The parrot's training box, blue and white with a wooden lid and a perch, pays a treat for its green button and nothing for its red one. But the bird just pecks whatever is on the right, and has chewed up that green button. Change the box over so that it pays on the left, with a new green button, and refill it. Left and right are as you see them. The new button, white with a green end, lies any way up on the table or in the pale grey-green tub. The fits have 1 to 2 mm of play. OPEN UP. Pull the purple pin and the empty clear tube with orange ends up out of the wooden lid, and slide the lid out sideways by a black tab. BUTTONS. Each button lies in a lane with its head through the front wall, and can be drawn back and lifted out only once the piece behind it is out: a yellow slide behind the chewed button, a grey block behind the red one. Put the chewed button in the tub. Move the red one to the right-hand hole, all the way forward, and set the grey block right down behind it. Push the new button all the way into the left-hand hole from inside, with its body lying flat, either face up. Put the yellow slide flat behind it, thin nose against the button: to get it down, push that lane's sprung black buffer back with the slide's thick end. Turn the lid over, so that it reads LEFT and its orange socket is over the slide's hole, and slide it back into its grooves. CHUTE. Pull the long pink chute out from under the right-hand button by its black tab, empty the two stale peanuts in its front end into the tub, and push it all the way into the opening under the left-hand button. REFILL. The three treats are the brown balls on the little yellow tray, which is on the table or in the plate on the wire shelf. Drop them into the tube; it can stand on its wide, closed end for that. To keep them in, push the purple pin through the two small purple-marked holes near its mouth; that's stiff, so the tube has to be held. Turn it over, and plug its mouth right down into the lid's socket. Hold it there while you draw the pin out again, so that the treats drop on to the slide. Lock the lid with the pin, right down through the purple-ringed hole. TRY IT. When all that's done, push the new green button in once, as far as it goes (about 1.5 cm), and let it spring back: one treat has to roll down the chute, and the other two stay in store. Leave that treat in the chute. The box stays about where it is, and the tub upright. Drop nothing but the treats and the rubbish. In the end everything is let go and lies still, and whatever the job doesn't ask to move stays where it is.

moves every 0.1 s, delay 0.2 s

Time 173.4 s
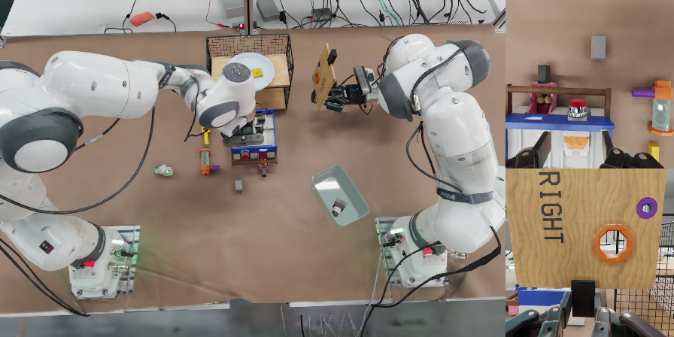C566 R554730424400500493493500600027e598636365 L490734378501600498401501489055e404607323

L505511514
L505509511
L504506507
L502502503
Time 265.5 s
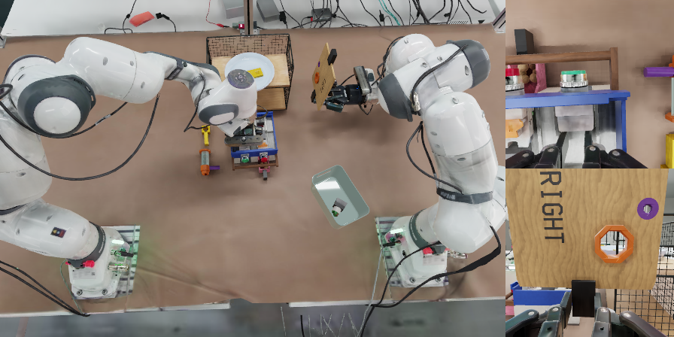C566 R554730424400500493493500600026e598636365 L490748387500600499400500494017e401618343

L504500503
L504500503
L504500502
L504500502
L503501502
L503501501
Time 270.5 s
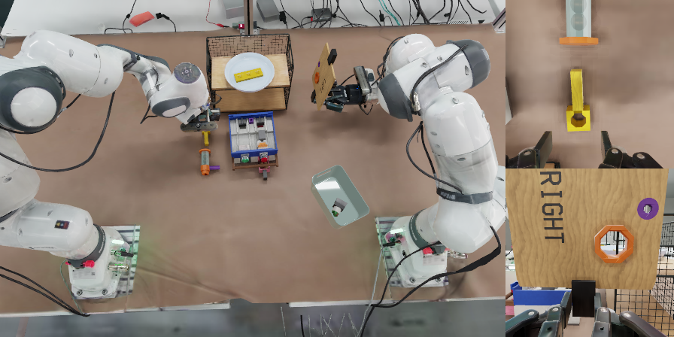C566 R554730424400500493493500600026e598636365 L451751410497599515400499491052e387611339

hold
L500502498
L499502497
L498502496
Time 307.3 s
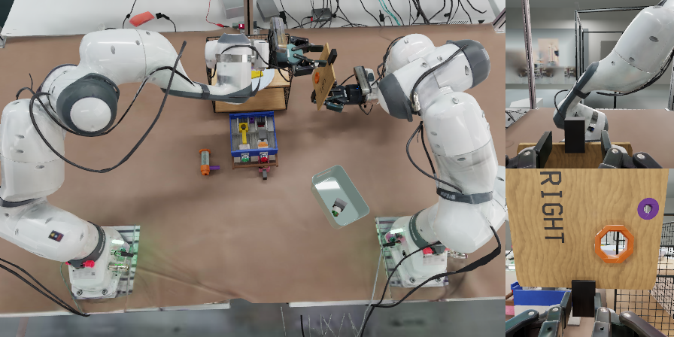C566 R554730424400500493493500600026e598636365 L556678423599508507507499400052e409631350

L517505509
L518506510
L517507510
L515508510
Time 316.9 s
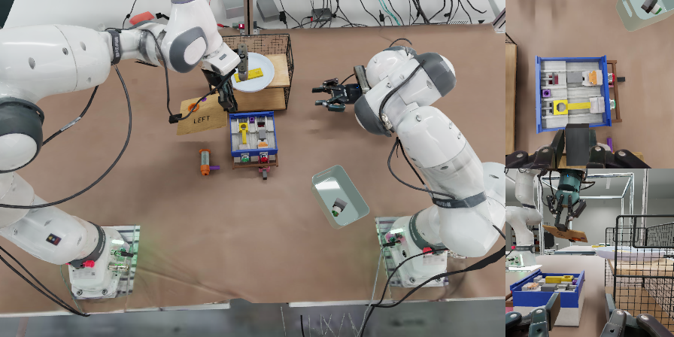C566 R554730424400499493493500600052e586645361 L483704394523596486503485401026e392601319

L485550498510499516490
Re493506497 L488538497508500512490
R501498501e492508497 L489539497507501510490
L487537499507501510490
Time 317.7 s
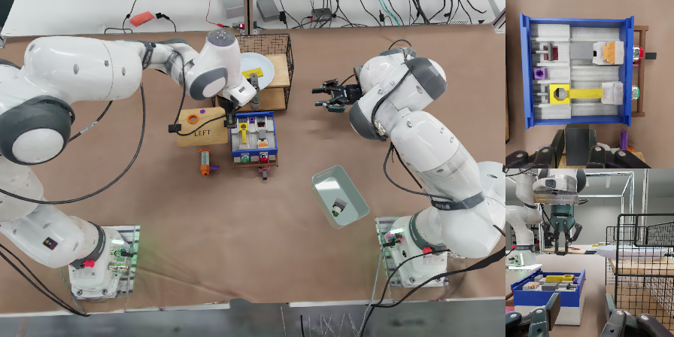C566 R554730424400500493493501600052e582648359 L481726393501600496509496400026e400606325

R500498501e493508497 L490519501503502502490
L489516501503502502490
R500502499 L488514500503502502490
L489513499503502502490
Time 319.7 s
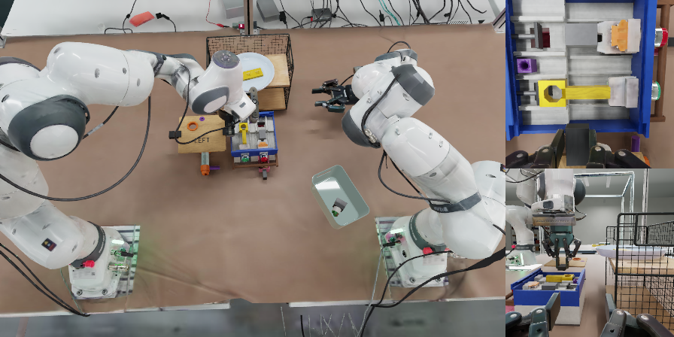C566 R554730424400500493493500600052e579652358 L478738393497600500508500400026e403609329

L500502500
L501502500
L501502500
L502502501
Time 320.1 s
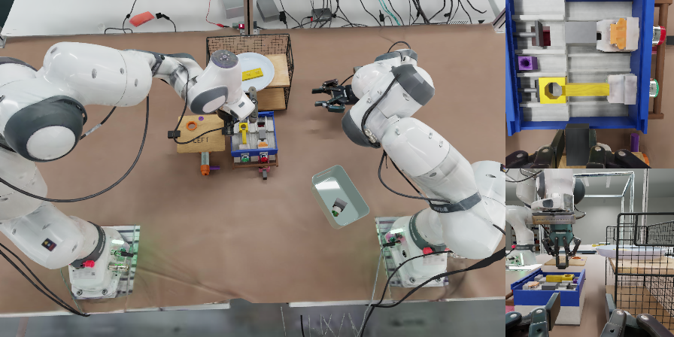C566 R554730424400500493493501600052e579652358 L478737392497600500508500400026e403609328

L502502501
L502502501
L502502501
L502502501
R508499500 L502502501
R515500500 L501502501
R519500501 L501501501
R520501501500500500483 L501501501
R518503500500499499484 L502501501
R515504498500498499484e500514505 L502501501
R513505496e498515504 L502501501
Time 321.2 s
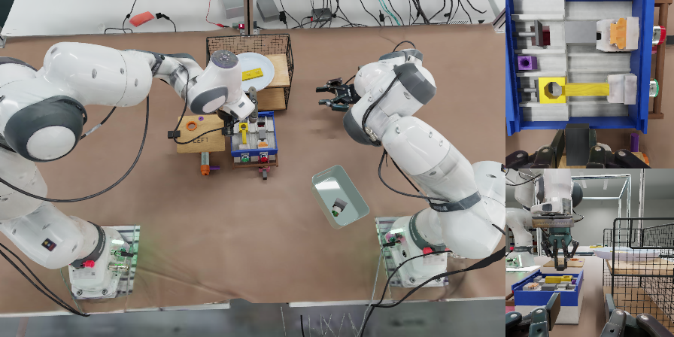C566 R558729425400499495495501600045e580653359 L478738392497600500508500400026e403609328

R512506496500497498500 L502501501
R511507498 L502500501
R509507499 L502500501
R506506500 L502499501
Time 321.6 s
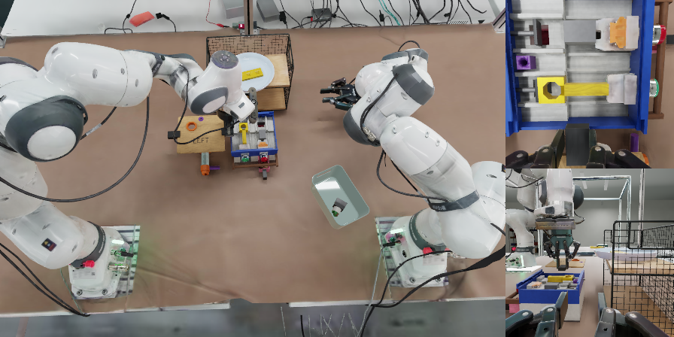C566 R562729425400499494494501600035e580654360 L478738392496600500508500400026e403609328

R504505500 L502499501
R503504500
R503504500
R503504500
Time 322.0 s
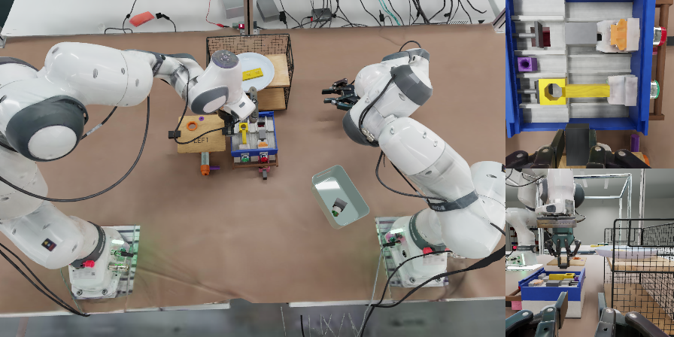C566 R563729425400500494494501600035e580656361 L478738392497600500508500400026e403609328

R503504500
R502504500
R501503501
hold
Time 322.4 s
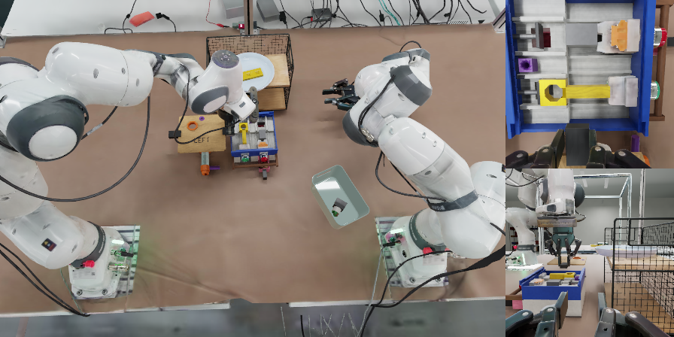C566 R564730424400500494494501600035e580656361 L478738393497600500508500400026e403609328

hold
hold
hold
R500500498e501498500
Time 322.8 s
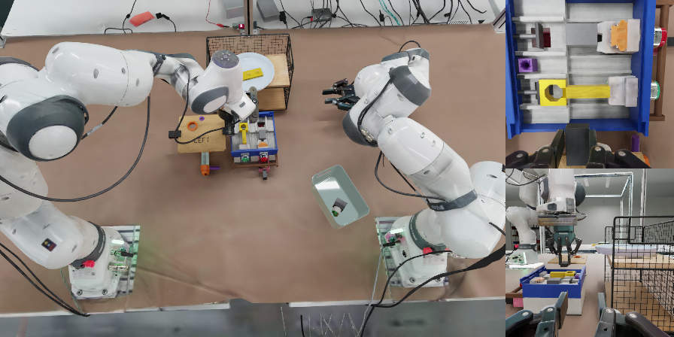C566 R564730425400500493493501600035e580657361 L478738393497600500508500400026e403609328

R499501497498500500500e501498500
R499503496496500500500e502497501
R497504494493500501500e503495501
R496506492489500501500e505493502
R494508491485500501500e506491502
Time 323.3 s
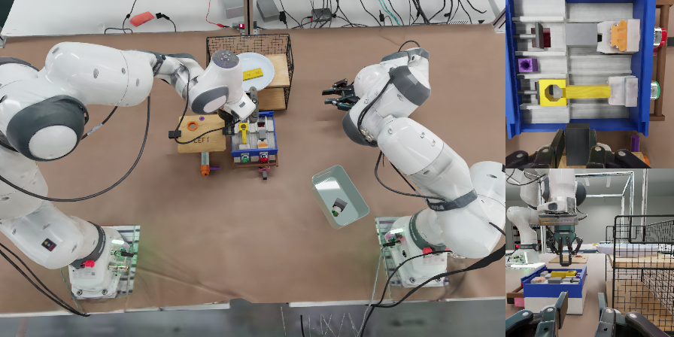C566 R564731424400501492492502600035e580657361 L478738393497600500508500400026e403609328

R492508490482500501500e508488503
R490507489480500501500e510484503
R487506488478500500500e511480502
R484504487476499500500e513475502
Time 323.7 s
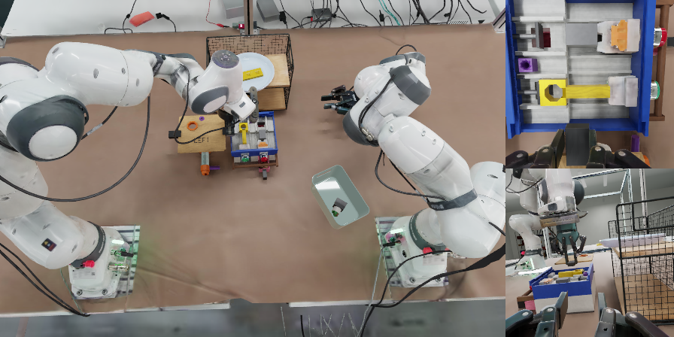C566 R564734420400500490490515598035e581658362 L478738393497600500508500400026e403609328

R481501486474499500500e515471502
R478498483472498500500e517468502
R476496481471497500500e518467501
R474494477470495499500e519466501
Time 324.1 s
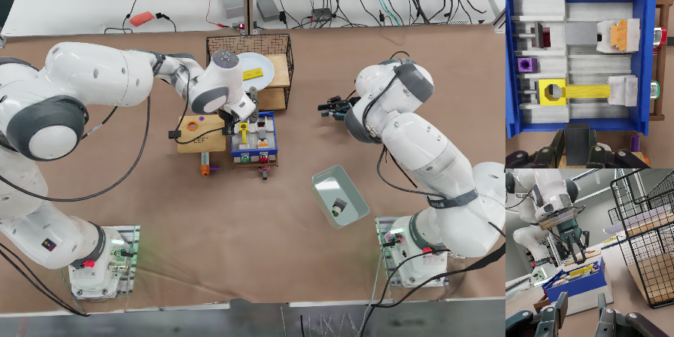C566 R561739414401499486487539591035e583656363 L478738392497600500508500400026e403609328

R472493474469494499500e520465500
R470490471468492498500e521464499
R468487467467491497500e522463498
R467484464467489496500e522462497
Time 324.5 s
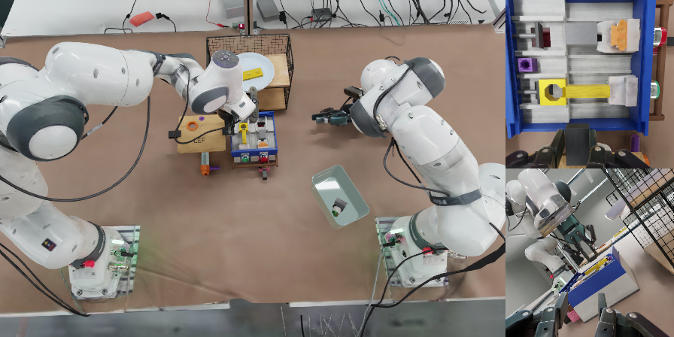C566 R555741406402496479482565574035e586652364 L478738392497600500508500400026e403609328

R466481461468487494500e523461495
R466477458469485493500e523460494
R467474455470483491500e524459492
R468471453471481490500e524459490
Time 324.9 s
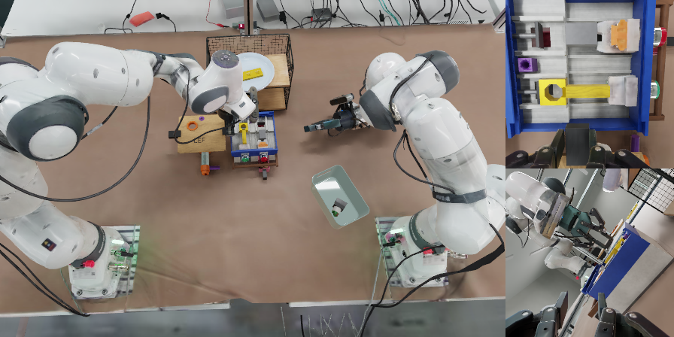C566 R547739394406492468477586545035e591646365 L478738392497600500508500400026e403609328

R470468451473480488500e525458488
R473467449476479485500e525457486
R475466448478478483500e525457484
R479465447481477481500e525456481
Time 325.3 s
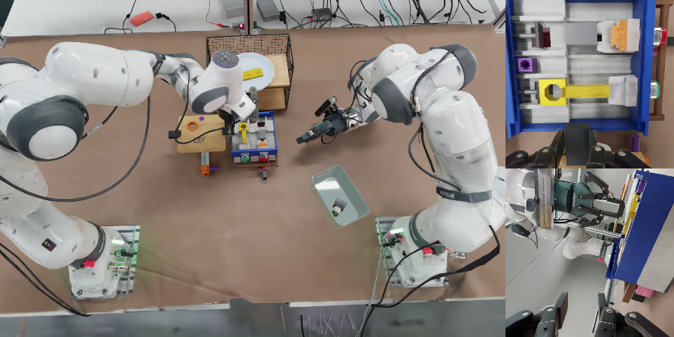C566 R539734380414489450480597512035e596638364 L478738392497600500508500400026e403609328

R482465446484476479500e525456478
R487466446488476476500e525456476
R490468448492476474500e525455473
R494471450496477472500e525456470
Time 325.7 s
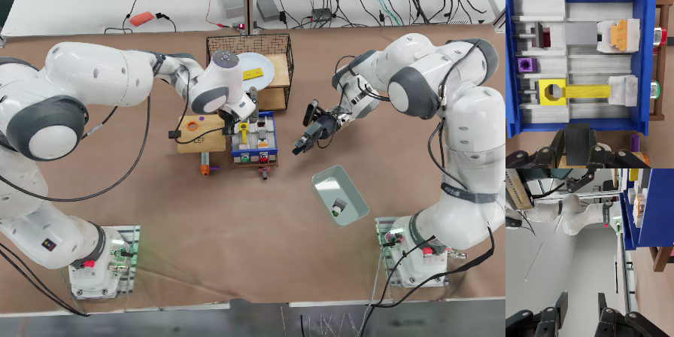C566 R534726365428491431498599489035e601630362 L478738392497600500508500400026e403609328

R498474453500478470500e524456467
R501478456505480468500e523457464
R504482461509482467500e522458461
R507486466513484465500e521459457
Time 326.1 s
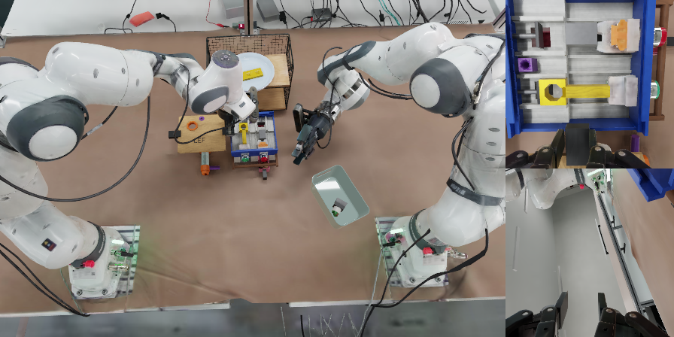C566 R533719353448504414528595487035e607621356 L478738392497600500508500400026e403609328

R509489472517487465500e520461454
R510493478522490464500e519462452
R510495485526493465500e517464449
R510497492529496465500e515466446
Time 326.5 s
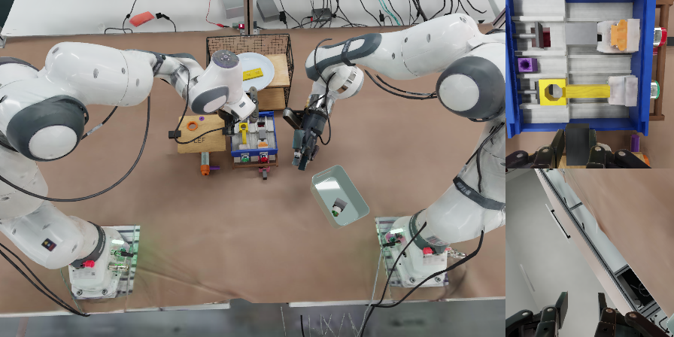C566 R535715345471527408559581505035e612612348 L478738392497600500508500400026e403609328

R510498499532499467500e513469443
R508498505536502468500e510472441
R506497511538504471500e509474439
R504495515541507473500e507477437
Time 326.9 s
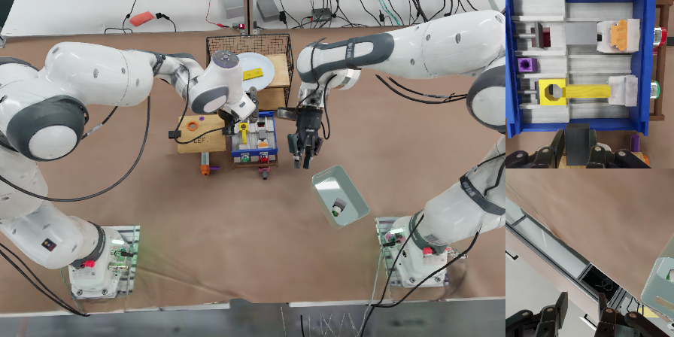C566 R537714345492558419581551528035e616604337 L478738392497600500508500400026e403609328

R502493519542509476500e505480435
R499490522544510479500e503483434
R494486522545511483500e501487434
R490483522546511486500e499490433
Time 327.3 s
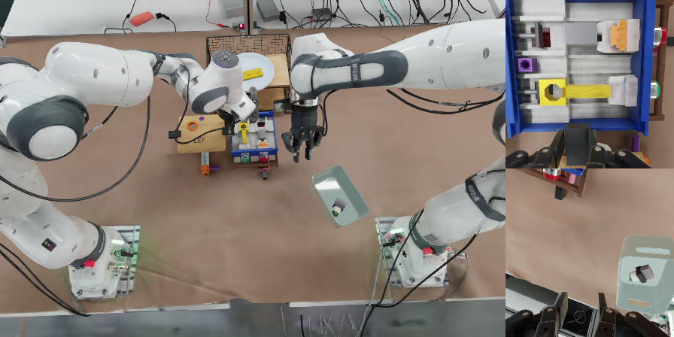C566 R538713353508584447592514536035e617599324 L478738392497600500508500400026e403609328

R488482523546512489500e495494431
R487482524547512491500e491497430
R486482522546511494500e488501430
R482482519545509497500e486505431
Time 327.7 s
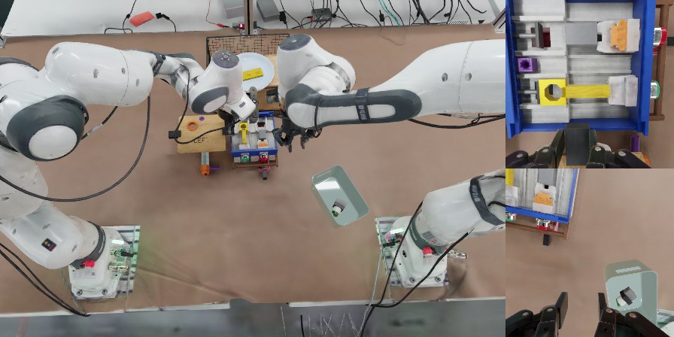C566 R533708360516597485596488526035e617596311 L478738392497600500508500400026e403609328

R478483516544507499500e484508432
R476484512542506501500e481512433
R473487508540504503500e479515435
R472491504539502504500e478518436
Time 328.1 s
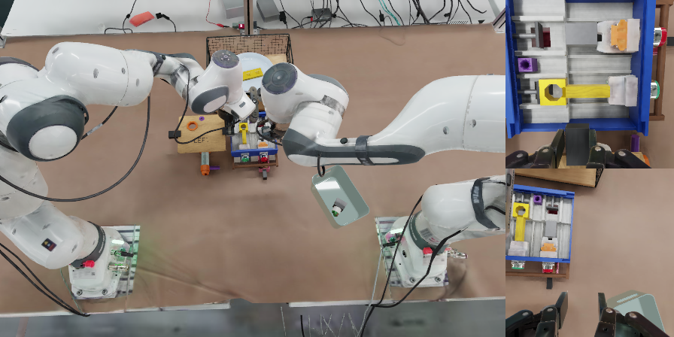C566 R525702365518596523597479510035e615597298 L478738392497600500508500400026e403609328

R470496500537500505500e476521438
R469502496534499506500e475524441
R469507493531497506500e474527443
R469513491529496507500e473529446
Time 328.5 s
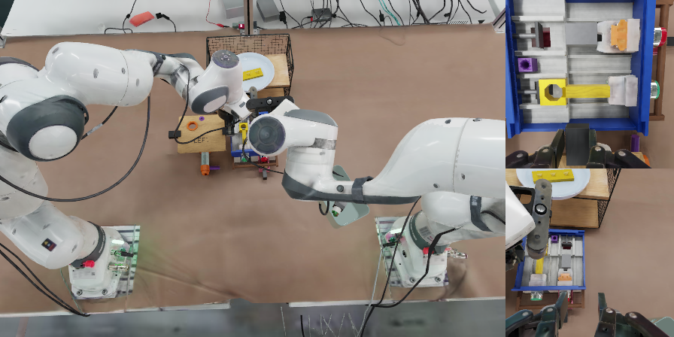C566 R516699365514584553599483500035e611599286 L478738392497600500508500400026e403609328

R470518489527494507500e473531448
R471524486524493506500e473532451
R473530484521492506500e473533454
R475535483518491505500e474534458
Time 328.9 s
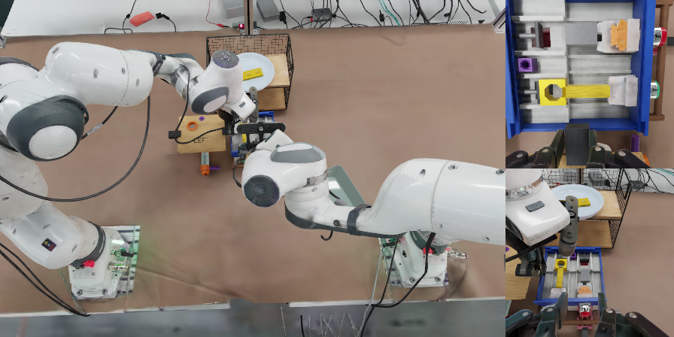C566 R507702361506569572600491500035e606604276 L478738392497600500508500400026e403609328

R478539483516491505500e474534461
R482543483513491505500e475534464
R485546483511491504500e477534467
R488547483509491503500e478533470
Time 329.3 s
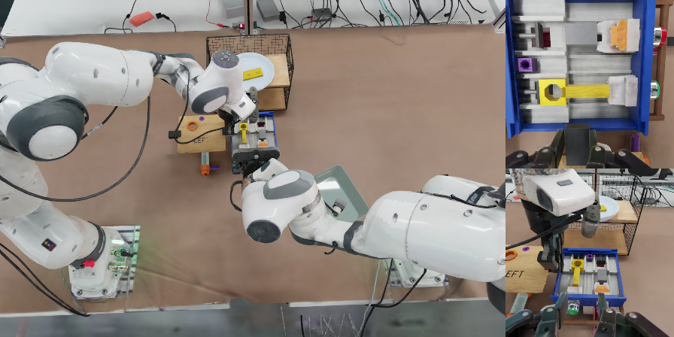C566 R500710355497558581600496506035e600610268 L478738392497600500508500400026e403609328

R490548483507491503500e479532473
R493548483505492502500e481531475
R496548484504492502500e483530477
R498546486503493501500e484528479
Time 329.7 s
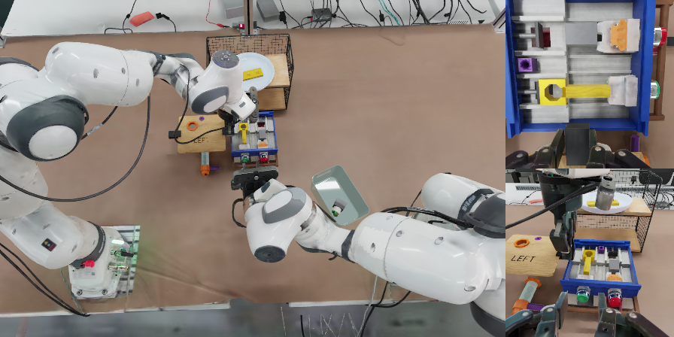C566 R497721350490552585599499513035e595616262 L478738392497600500508500400026e403609328

R500544487502493501500e486526481
R501541488501494501500e487524483
R502537490500495501500e489522485
R503533491500495501500e491520486
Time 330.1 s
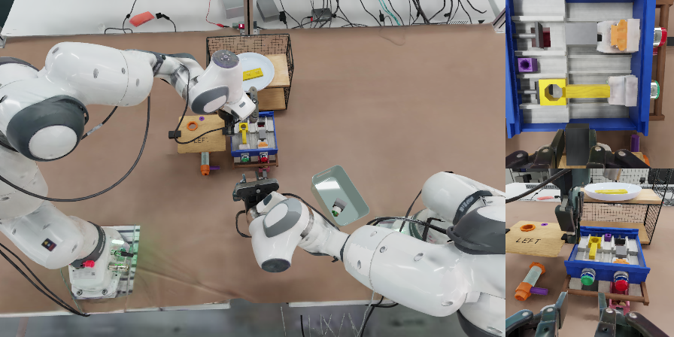C566 R497731346485550585598499518035e592621259 L478738392497600500508500400026e403609328

R503528492500496500500e492518488
R503524494500496500500e494515489
R502520495500497500500e495513490
R502517496
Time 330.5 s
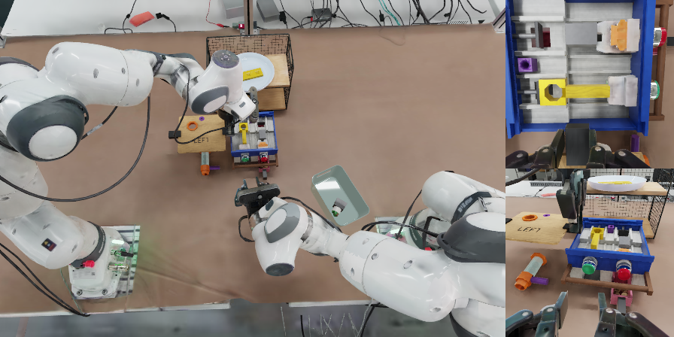C566 R498737344483550585598499520035e590624258 L478738392497600500508500400026e403609328

R502516496
R501515496
R501515496
R502514497
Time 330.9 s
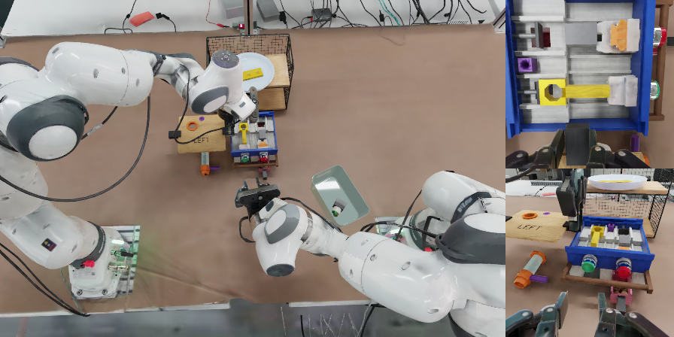C566 R498738344482550585598499521035e590625257 L478738392497600500508500400026e403609328

R502510499
R501505500
hold
R499497499
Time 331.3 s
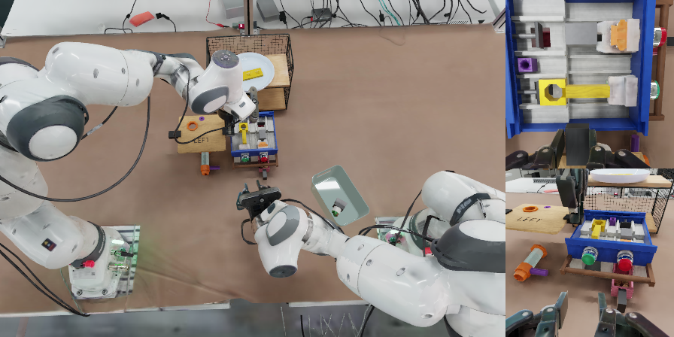C566 R498742343481550585597499522035e589627255 L478738392497600500508500400026e403609328

R498496498
R498496498
R498496498
R498496498
R499496498
R500497498
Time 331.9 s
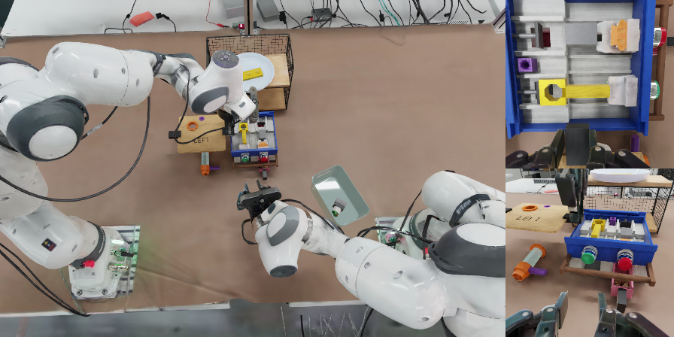C566 R498742343481549585597499523035e589628255 L478738392497600500508500400026e403609328

R501498499
R501499499
hold
hold
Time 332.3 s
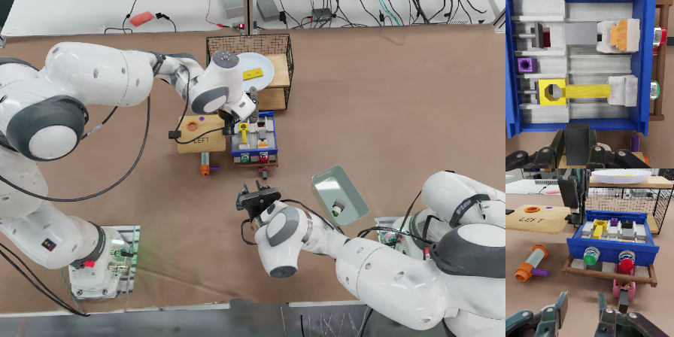C566 R498742343480549585597500523035e589628255 L478738392497600500508500400026e403609328

R502499500
R502500501
R503500501
R503500501
R503500501
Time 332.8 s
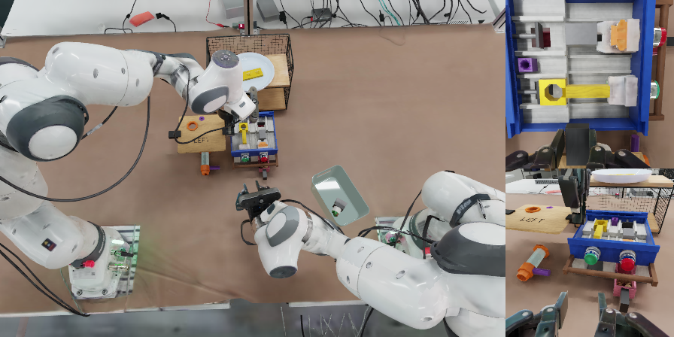C566 R497741343480550584597500523035e589628255 L478738392497600500508500400026e403609328

R503500501 L502502500
R503501501 L504503500
R502501501 L506504500501500500490
L508505500
L510506501502500500490
L511507502503500500490
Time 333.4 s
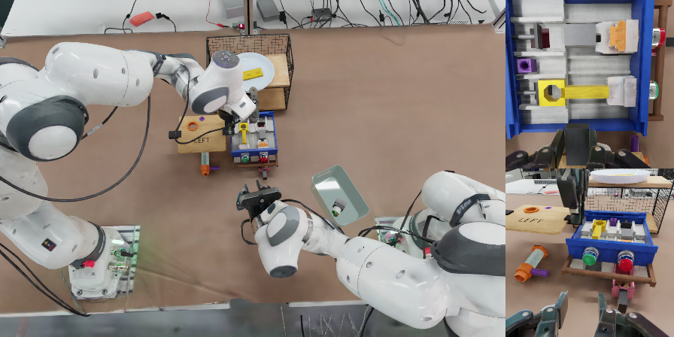C566 R498741343481550585597500522035e589627255 L479738392497600500507500400026e403609328

L513508504
L514508506
L515509508
L516510510
